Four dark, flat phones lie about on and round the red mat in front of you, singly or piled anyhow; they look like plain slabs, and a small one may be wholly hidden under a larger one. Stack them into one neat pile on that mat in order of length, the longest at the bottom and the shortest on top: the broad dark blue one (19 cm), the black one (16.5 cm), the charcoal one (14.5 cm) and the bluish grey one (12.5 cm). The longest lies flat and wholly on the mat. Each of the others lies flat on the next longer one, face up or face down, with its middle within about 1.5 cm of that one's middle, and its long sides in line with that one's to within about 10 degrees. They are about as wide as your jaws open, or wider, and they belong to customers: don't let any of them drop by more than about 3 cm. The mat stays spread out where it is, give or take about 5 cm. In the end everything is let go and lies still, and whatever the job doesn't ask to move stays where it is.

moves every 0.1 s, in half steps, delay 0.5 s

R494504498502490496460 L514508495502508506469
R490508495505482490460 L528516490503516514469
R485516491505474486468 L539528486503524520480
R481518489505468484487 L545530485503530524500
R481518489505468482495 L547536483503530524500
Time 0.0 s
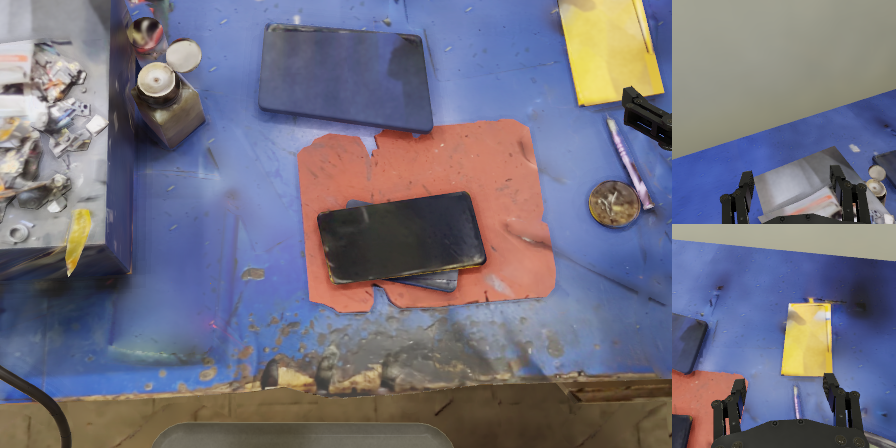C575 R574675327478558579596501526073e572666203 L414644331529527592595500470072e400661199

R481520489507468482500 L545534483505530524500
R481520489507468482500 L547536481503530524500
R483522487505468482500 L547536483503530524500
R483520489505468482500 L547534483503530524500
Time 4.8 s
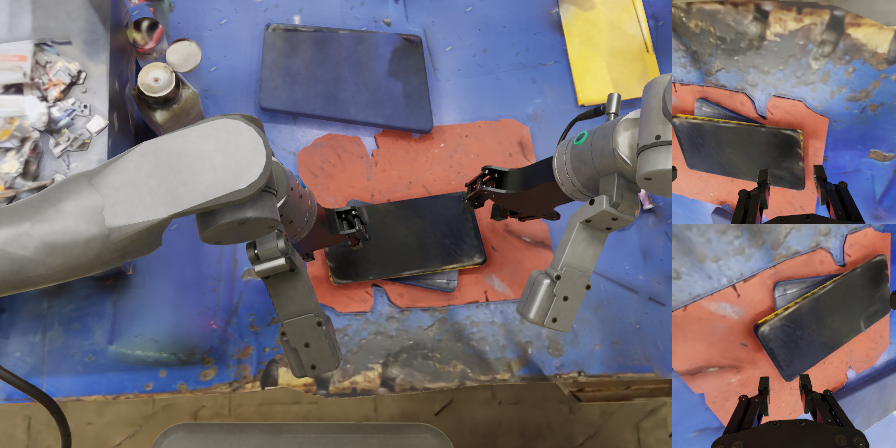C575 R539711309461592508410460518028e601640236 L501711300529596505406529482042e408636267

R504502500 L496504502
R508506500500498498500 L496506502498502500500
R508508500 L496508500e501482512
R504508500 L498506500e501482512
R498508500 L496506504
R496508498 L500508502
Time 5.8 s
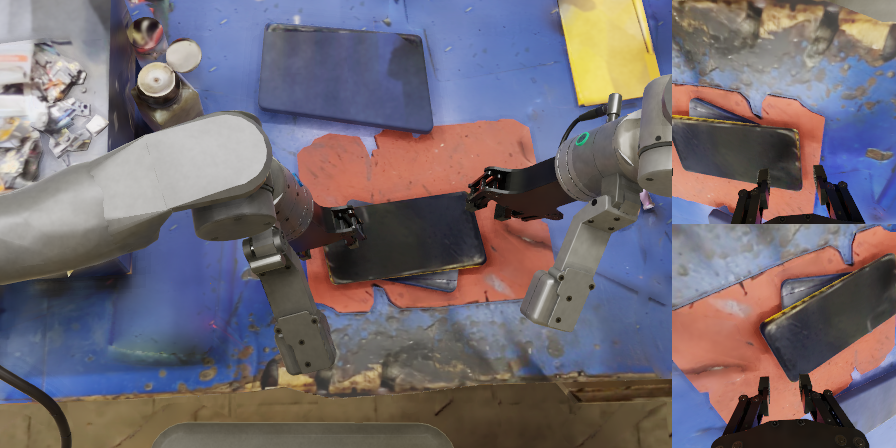C575 R540712309462592508409461517028e601640236 L500712300529596504406529483042e408633269

R496508498 L506510498
R496508498 L506510498
R496510498 L506508498
R498510498 L504508498
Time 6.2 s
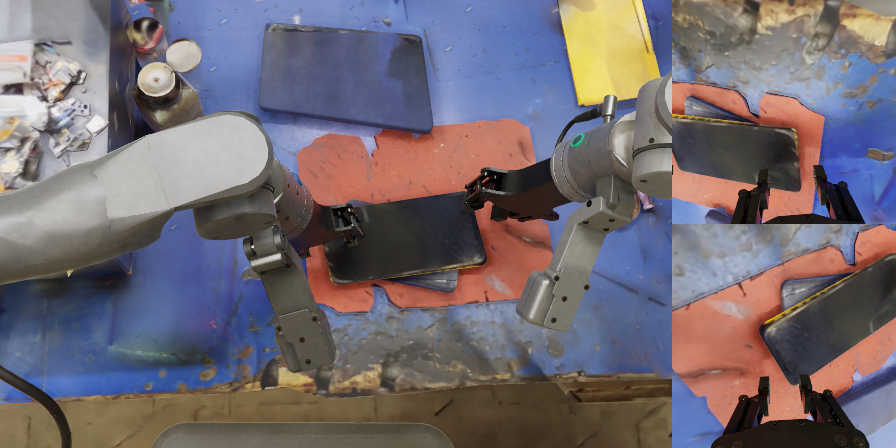C575 R540713309462592508409461517028e601640236 L500713301528596504406529483042e408633269

R498510498 L504508498
R498510498 L504510498
R496510498 L506510498
R496508498 L506510498
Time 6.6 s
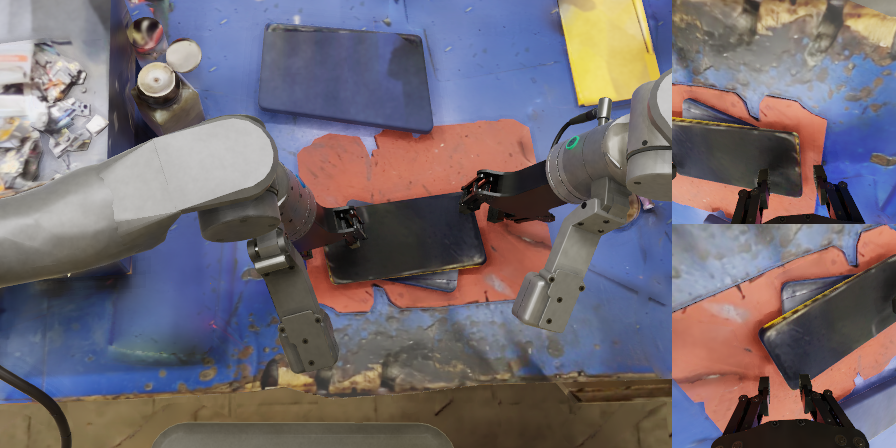C575 R539715309462592508409461517028e600641236 L501715301528596504406529483042e409634269

R500506498 L504510498
R502506496 L502506498
R502504496 L502504496
R504504496 L502504496
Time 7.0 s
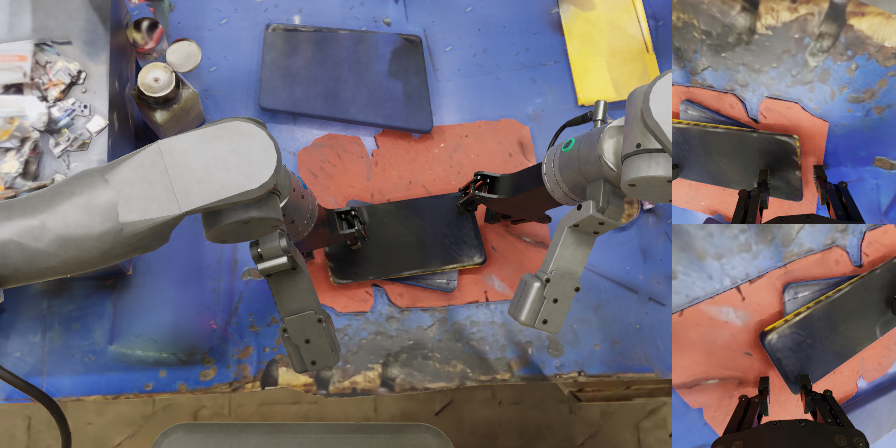C575 R539716309462592508409461517028e599642237 L501716301528596504406529483042e410634269

R504502496 L500504496
R500500500 L500500500
hold
hold
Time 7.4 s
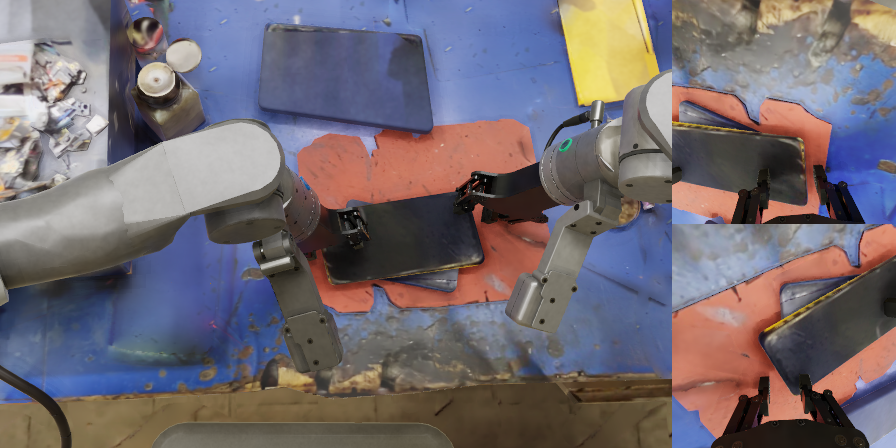C575 R538717310461592508410461517028e599642237 L502717302529596505406529483042e410634269

hold
hold
hold
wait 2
R502494496 L500494498
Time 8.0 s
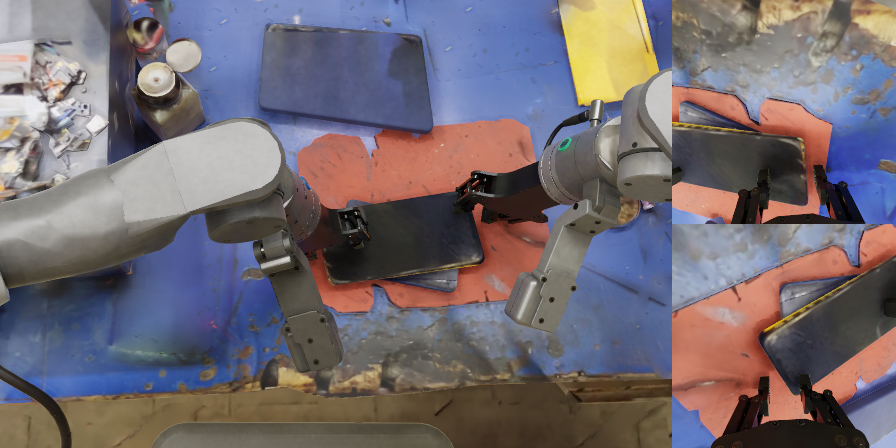C575 R538717310462592508410461517028e599642237 L502717302529596504406529483042e410634269

R502490494 L500488494
R492490494 L510488497
R480494497 L518492505
R482498499 L516496505
R490500499 L506500504e505486510
R486496497e506492504 L510494501e505484512
R478494495e504492504 L516488503
R480490497 L516488501
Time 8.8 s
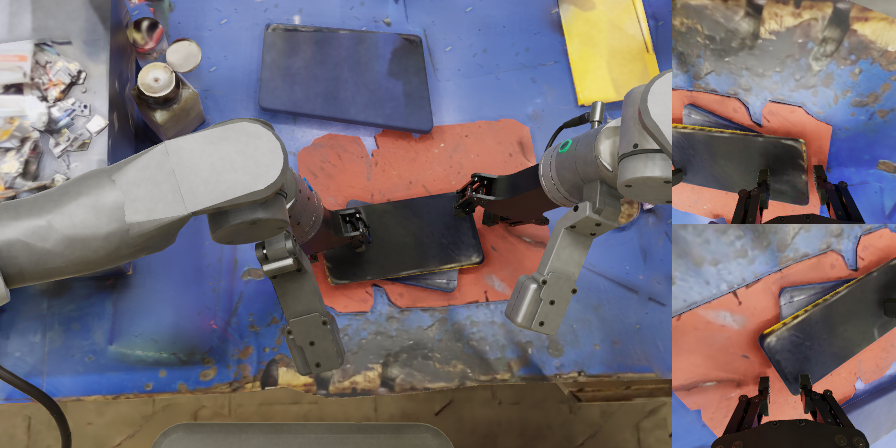C575 R538716309462592507409462518028e599642237 L503716301528596504406528483042e411634269

R482486497502498506500 L516486501
R482482497502498506500 L514482501
R480474499500498506500 L514472501
R480464501500498506500 L516464501e497474512
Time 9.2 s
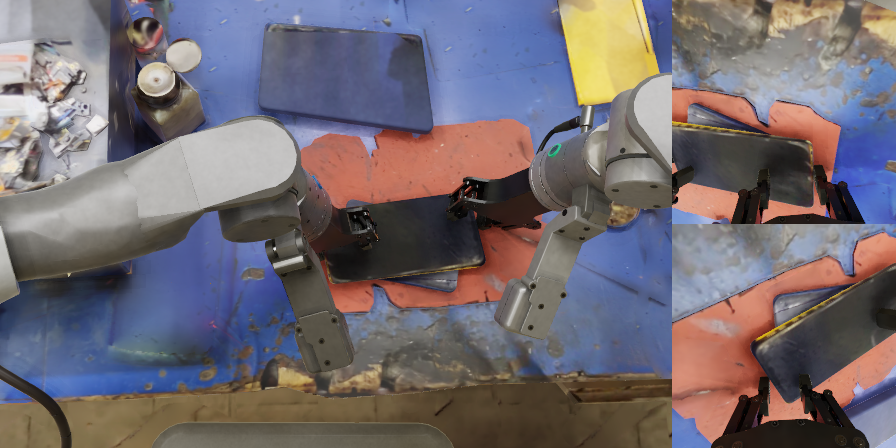C575 R536716308463593507409463518028e599642237 L504716301527596504405528483042e412633271

R482470503502498506500 L516472503e499476512
R480482501502498506500 L514482503504500496500
R480490497500498506500 L514490499
R480490497500498506500 L514490499
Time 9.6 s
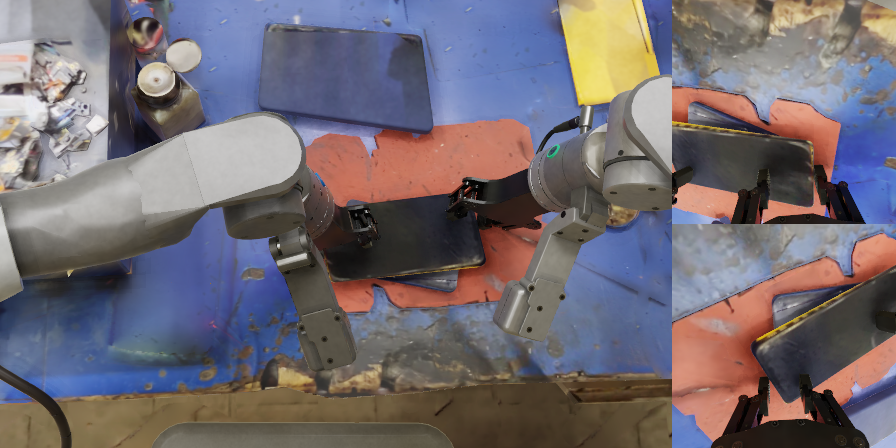C575 R536715308464593508409463518028e600641237 L504715301526596504405527483043e413632272

R480490497500498506500 L514490499
R480490499500498506500 L514490499
R480490499500498506500 L514490499
R480490497500498506500 L514490499
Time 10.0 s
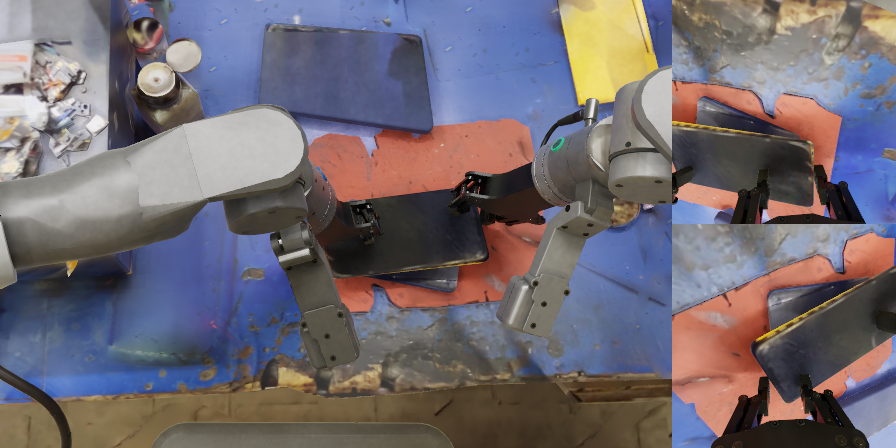C575 R536712308464593508409464518028e601640237 L504712302526596504405527482043e413629273

R480492497500498508500 L512490499
R480492497500498508500 L512492499
R480490497500498506500 L514492499
R480490499 L514490501
R480490499500498506500 L514490501
R480492499500498506500 L514490499
R480492499500498506500 L514492499
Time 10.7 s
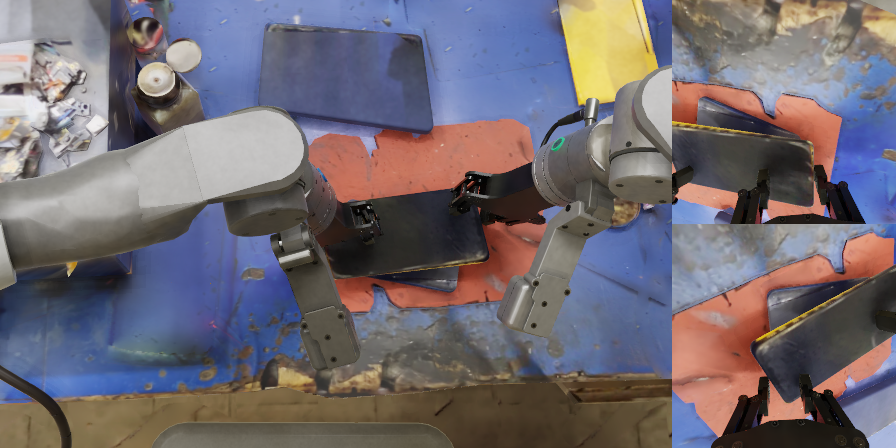C575 R536712308464593508409463518029e601640237 L504712301526596504405527482043e413629273

R463492478500500506500 L497492482502504494500
R444492457500502506500 L480492465502506494500
R433494440500502506500 L469494450500506496500
R432494436500502506500 L467494446500506496500
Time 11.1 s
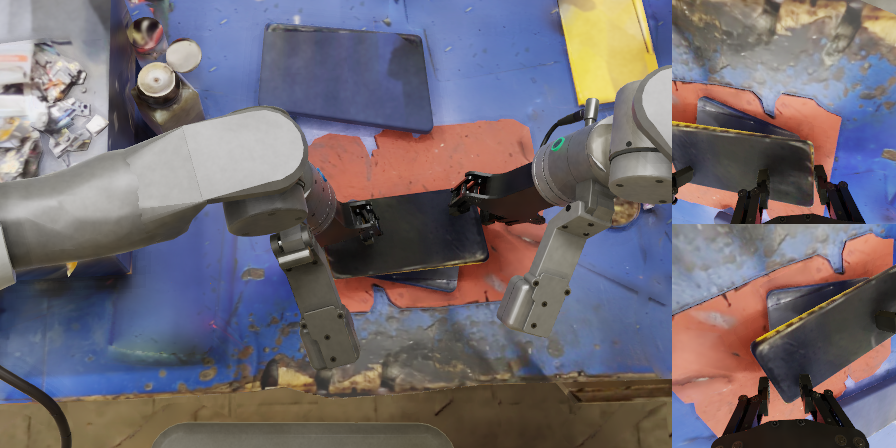C575 R536712308464593508409463518029e601640237 L504712301526596504405527482043e412629273

R439494443498500508500 L473494453500506494500
R439494445498500508500 L473492453500506494500
R435492442500502506500 L469490450502506496500e455482477
R439492443 L471492452500506496500e459482478
R441492447500500506500e500504496 L474492457500506496500
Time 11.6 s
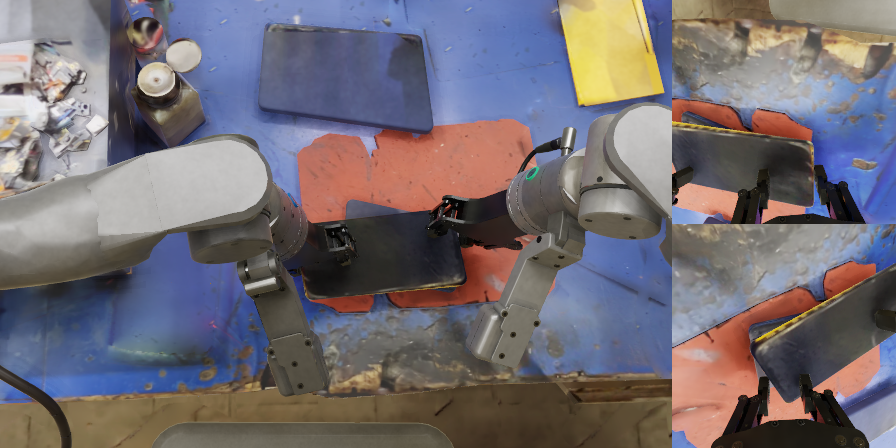C575 R529712301465593510409464521029e601641234 L497712295526596504405527485043e405628270

R443490451500502506500e500502498 L474492461502506494500
R447490455500500506500 L480492461502506494500
R454490463500500506500 L486492467500504496500
R462498472500500506500 L495500474
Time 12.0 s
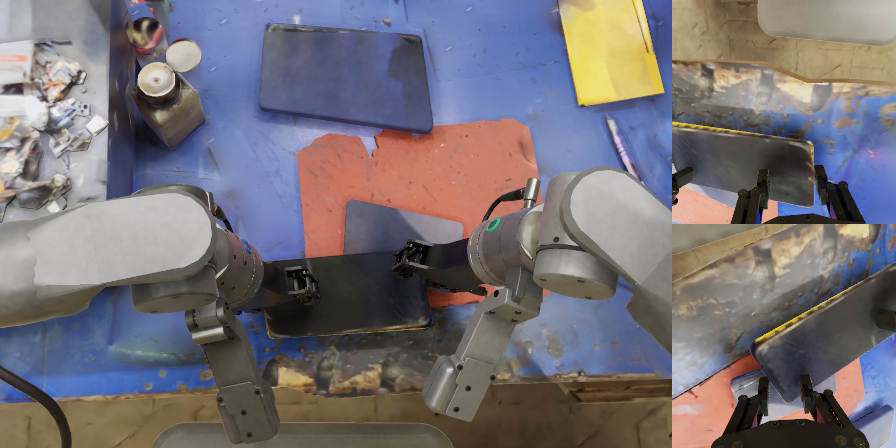C575 R521713291465593510410463523029e601643230 L488713286526596503404527487043e396626265

R467504478500498506500 L499506482500504494500
R471506482500498506500e498498506 L503506486500504494500
R471502486500500506500e501496510 L505504488
R475498491 L509500489
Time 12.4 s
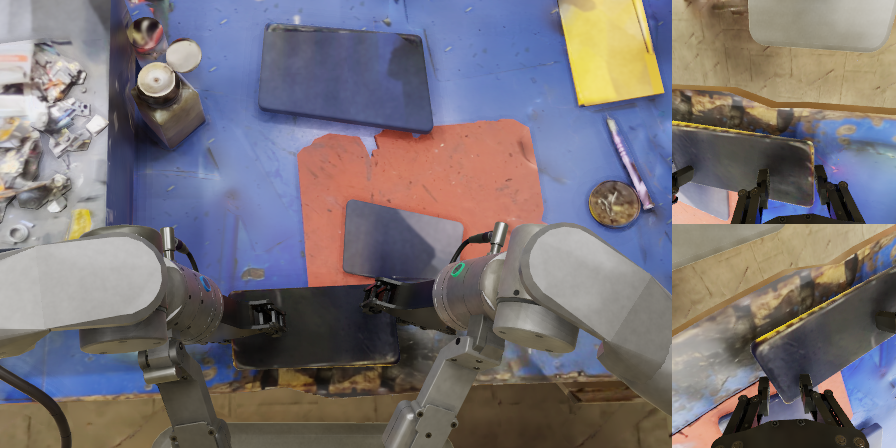C575 R514713282465593512411463526029e600644229 L481713279527596502404527490043e389624260

R475498491500498506500 L509500489
R478496493500498506500 L510498493
R480498497500498506500 L512500495
R482502499500500506500 L514502497
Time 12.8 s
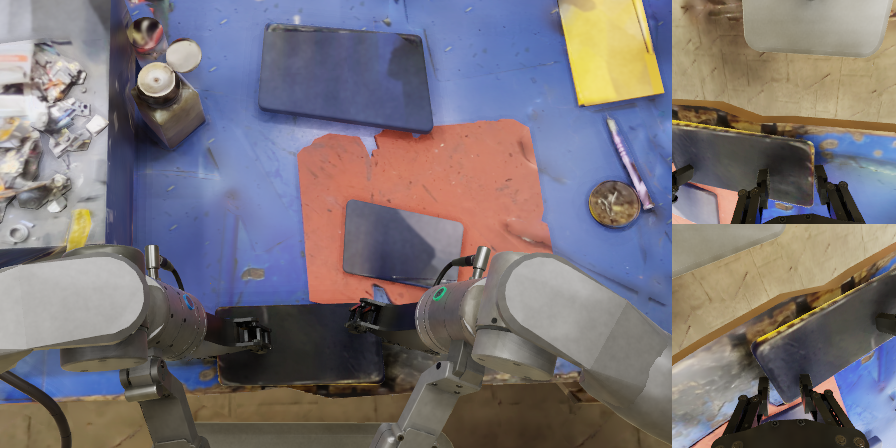C575 R511715279465593512411463526029e600645229 L478715276527596502404527491043e386624257

R482500497500500506500 L514502497
R482496497500498506500e502494506 L516496497
R484494497500498506500e502494508 L516494497
R484494497500498506500 L518492497
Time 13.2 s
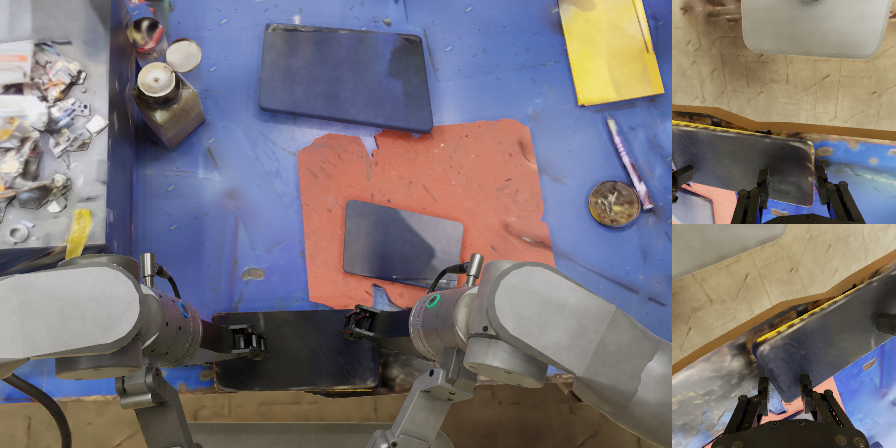C575 R510717278465593511411464526029e599645229 L477716275527596502404527492043e385624256

R486494497 L518492497
R486494495 L518492497
R486494495 L518492497
R484494497 L518492497
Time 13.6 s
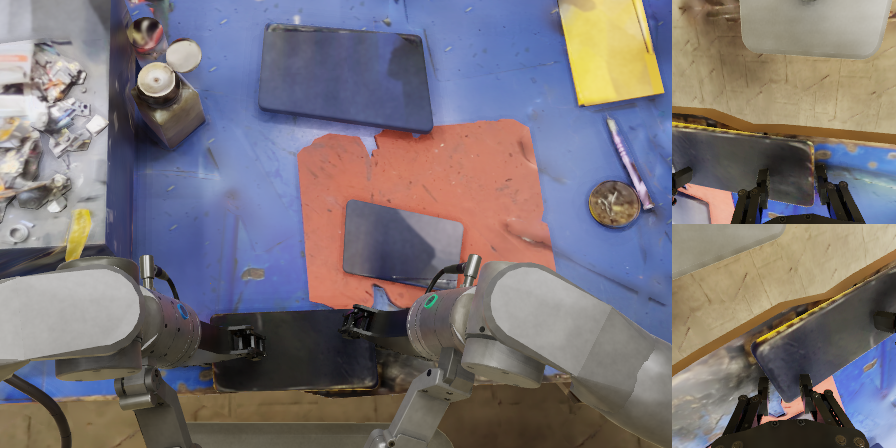C575 R509717278465593512411463526029e599645230 L477718275527596502404527491043e385624256

R484494497 L518492497
R496498496500500502500 L506496498500502498500
R508502498502498500500 L494498500
R516498497 L486496501
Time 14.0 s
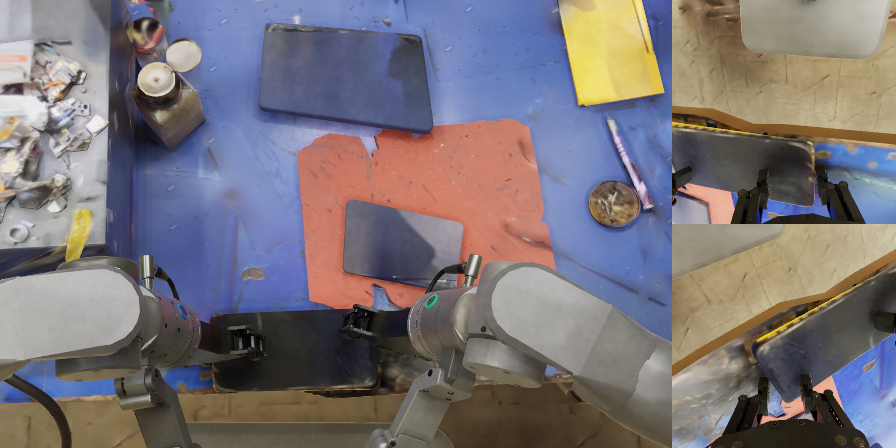C575 R509717278465593512411463526029e600645230 L477718275527596502404527491043e385624256

R520496499 L480494503
R514484501 L488482499
R508472502 L494472500
R513454517500502500506 L515456513500502500491
R522444533500504498506 L532446528502506500491
R531454548 L551456543504512498495
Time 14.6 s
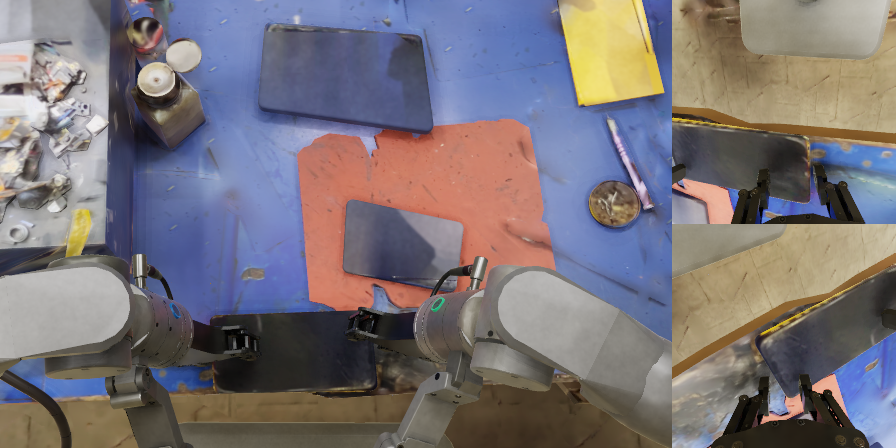C575 R511717277465593512411463525028e601643229 L475717275528596501404528492042e384623255

R535470552502504498500e515468523 L555472549502514498500
R537480550500506496500e513468523 L551482547502512498500
R537486552502506496500 L553488547502510498500
R541492552 L555494547502512500500
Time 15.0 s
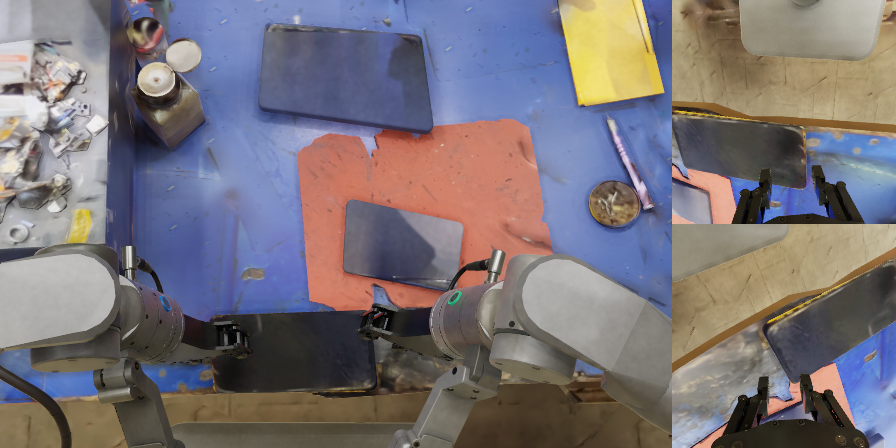C575 R514712278465593510411464527031e603640230 L475712275527596500404527493037e384621256

R539494548500504496500 L553496547502512500500
R537500550500506496500 L551502545502510498500
R531504546 L548508541502510498500
R526506541500504500500e501484518 L542508536502510500500
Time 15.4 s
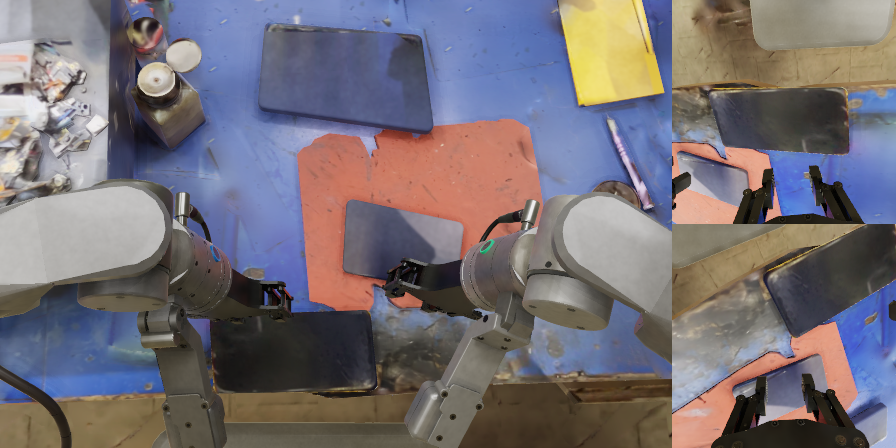C575 R521707287468594511411466529033e605636234 L485707284528596498404528501034e392621264

R520502531500504500500e503482518 L534506530500508500500
R517508525 L525510523
R511512517502502498500 L519514517502502498500
R507512514 L515514511
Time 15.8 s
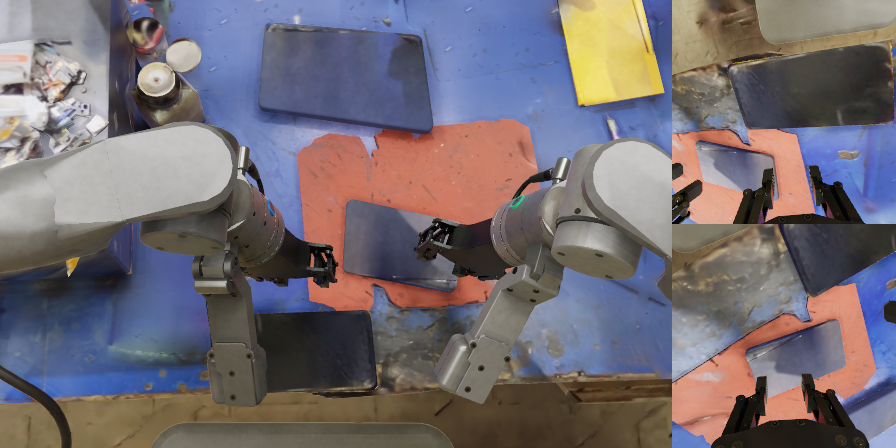C575 R529707295471595511410469532033e606634236 L496707292528596496405529510034e402622271

R503508512 L510514505500502500500
R503508510 L510512503
R503506510 L508510504498502498500
R502506508e500492508 L508508504
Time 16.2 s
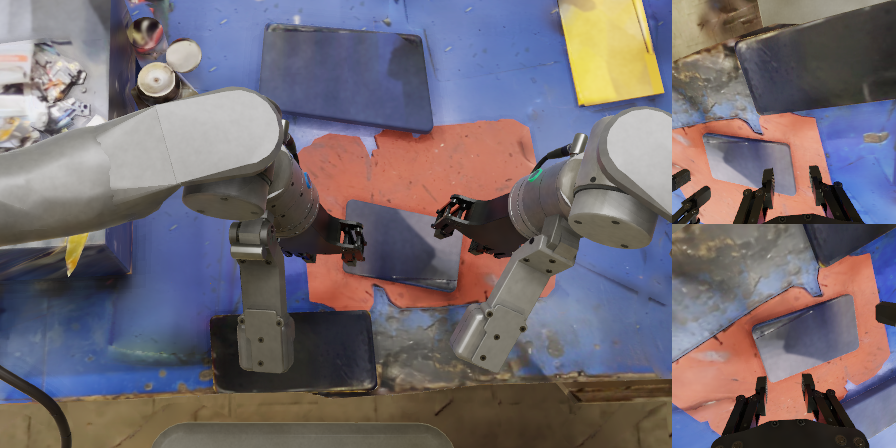C575 R533709301472595511411470534033e606632238 L502709298528596495405529514034e410623274

R502506508500502500500e501490510 L508510506500502500500
R505504510 L508508504
R502500508 L506504500
R498498504 L502502500
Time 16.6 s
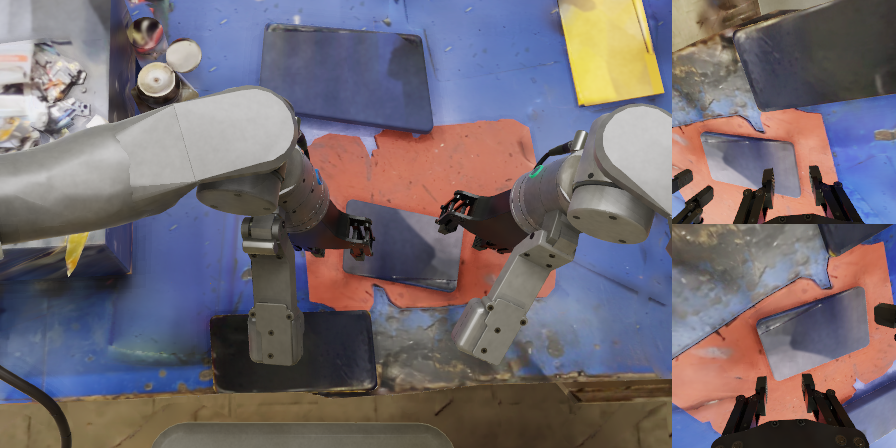C575 R534712302473596511411470534033e605632239 L504712299528596495405529515034e412624275

R496496502
R498496502
R498496502
R498496502
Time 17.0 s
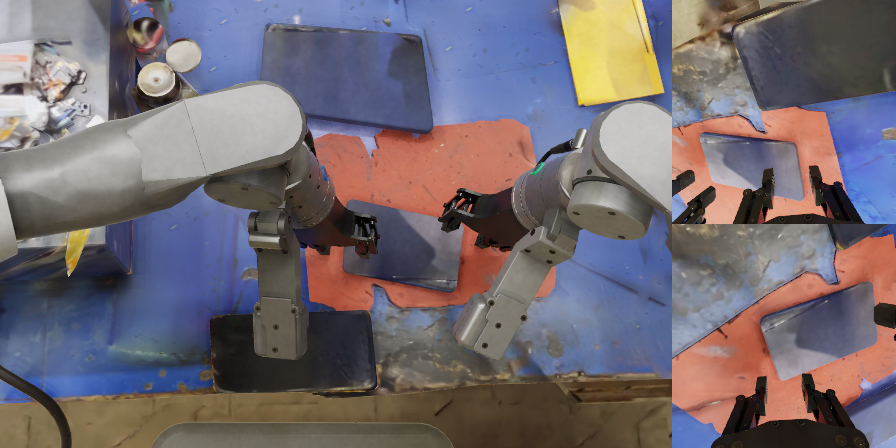C575 R535713303473596511411471535033e605631240 L505713300528596494406529516034e414625275

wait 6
R500504500 L500502500
R500506500 L502506500
R500510500 L502508500
R498512500 L502508500
R498512498 L500508500
R498512498 L502508500
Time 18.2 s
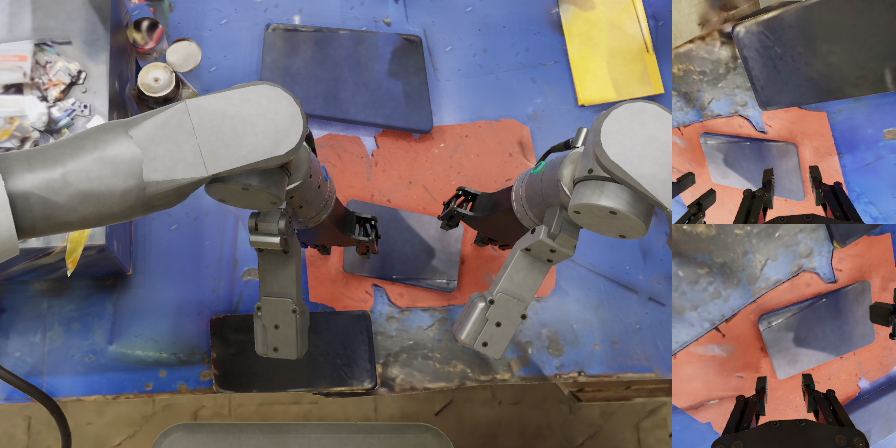C575 R535713304473596511411470535033e605631240 L505714300529596494406529517034e414625275

R498512496 L502508500
R498512496 L502508500
R498512498 L502508502
R498512498 L502508502
